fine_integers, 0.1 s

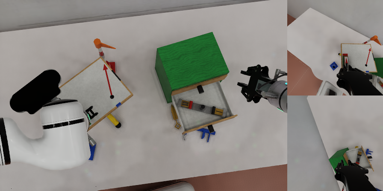R 340 -288 232, 53 7 -85, -80 39 -46, 24. L 330 135 220, 23 11 -97, 46 -89 1, 15. Camera 171 13 935, 25 -6 -97, -23 -97 0
34012,-28752,23191,-14654,21672,-3315,2381,33034,13507,21966,-29828,-7207,-3872,1547

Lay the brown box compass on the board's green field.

33838,-29019,23071,-14519,21819,-3297,2436,33002,13642,21870,-29786,-7182,-3853,0
